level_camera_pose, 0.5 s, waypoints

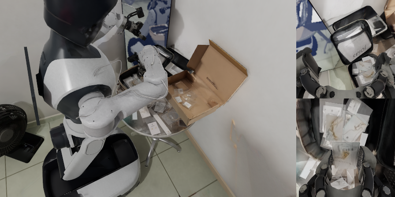R -47 921 888, -21 94 26, 76 -1 66, 54. L -29 712 1066, 80 58 16, 20 -1 -98, 120. Camera 1032, 0 80 60, 100 0 0
R488730472479594526576499566054 L493678516580558516520499402120

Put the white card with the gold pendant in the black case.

R487742482479593529581501558039
